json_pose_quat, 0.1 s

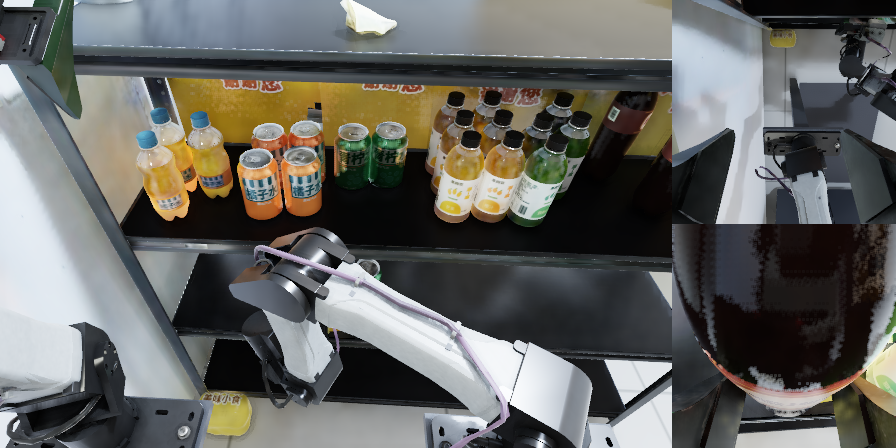R 327 55 80, 98 -10 -19, -10 -100 2, 62. L 190 278 608, 46 0 -89, 1 -100 0, 87. Camera -139 -32 790, 71 4 -71, 6 -100 0
{"right": {"position": [0.327, 0.055, 0.080], "rotation": [0.039, 0.771, -0.030, 0.634], "gripper": 0.062}, "left": {"position": [0.190, 0.278, 0.608], "rotation": [0.001, 0.971, 0.005, 0.239], "gripper": 0.087}}

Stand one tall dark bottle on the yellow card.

{"right": {"rotation": [0.039, 0.772, -0.029, 0.634], "gripper": 0.074}, "left": {"position": [0.190, 0.277, 0.608]}}
